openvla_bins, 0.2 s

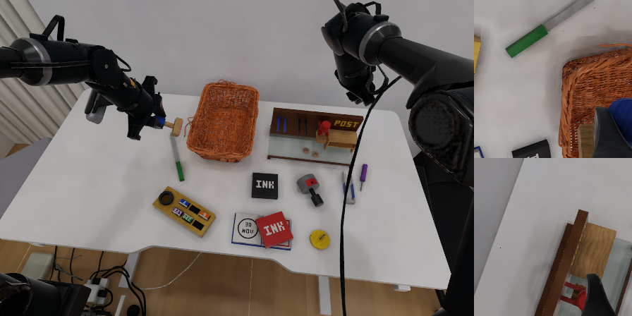R 287 -159 609, 46 26 85, 28 87 -41, 36. L -191 -89 613, 17 28 94, 18 -95 25, 25. Camera 681, 0 -56 -83

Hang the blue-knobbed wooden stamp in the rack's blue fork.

128 128 128 128 128 128 94 157 133 114 145 133 183 32
